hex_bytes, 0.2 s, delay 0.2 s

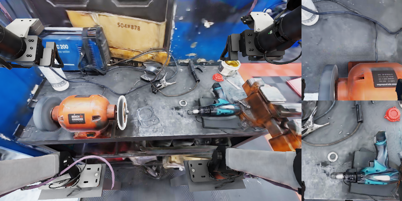R 281 240 341, -5 86 52, 100 2 6, 90. L -314 260 308, 0 89 45, 100 -1 3, 90. Camera 563, 2 82 57, 100 -3 0

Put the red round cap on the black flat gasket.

8838C19B47537CD93B000800800800800800800000
